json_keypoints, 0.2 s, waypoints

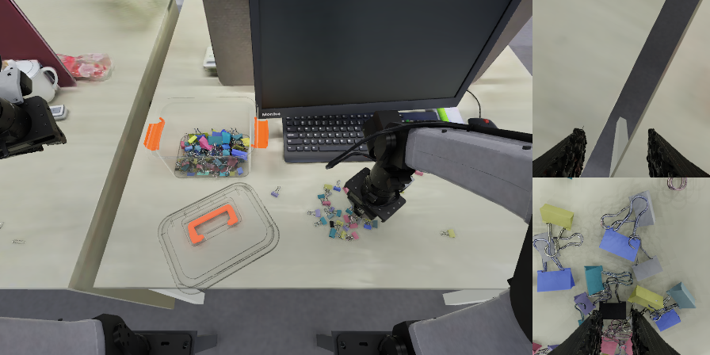R 273 -217 22, -1 0 -100, -78 -62 1, 21. L 340 393 190, 36 17 -91, 42 -91 0, 40. Camera 45 -9 564, 50 1 -86, 0 -100 -1
{"right": {"points": [274.0, -216.4, 142.2, 288.8, -204.1, 22.1, 257.0, -229.2, 22.4]}, "left": {"points": [296.4, 372.3, 300.0, 352.9, 366.0, 190.1, 327.4, 420.6, 190.4]}}

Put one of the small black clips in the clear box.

{"right": {"points": [277.5, -216.3, 137.1, 292.2, -204.0, 16.9, 260.9, -229.2, 17.2]}, "left": {"points": [296.5, 372.2, 300.0, 352.6, 366.6, 190.1, 327.6, 420.0, 190.4]}}
